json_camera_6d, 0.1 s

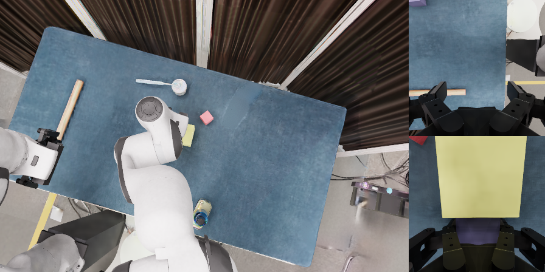R -138 -24 1091, 0 14 99, -23 96 -13, 44. L -402 64 805, -2 17 99, -31 94 -16, 85. Camera 1107, 0 -14 -99
{"right": {"position": [-0.138, -0.024, 1.091], "rotation": [0.974, 0.226, -0.034, -0.229, 0.964, -0.133], "gripper": 0.044}, "left": {"position": [-0.402, 0.064, 0.805], "rotation": [0.951, 0.306, -0.037, -0.307, 0.937, -0.165], "gripper": 0.085}}

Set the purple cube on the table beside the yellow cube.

{"right": {"position": [-0.138, -0.024, 1.091], "rotation": [0.974, 0.226, -0.034, -0.229, 0.964, -0.132], "gripper": 0.011}, "left": {"position": [-0.402, 0.064, 0.805], "rotation": [0.951, 0.305, -0.037, -0.307, 0.937, -0.165], "gripper": 0.085}}
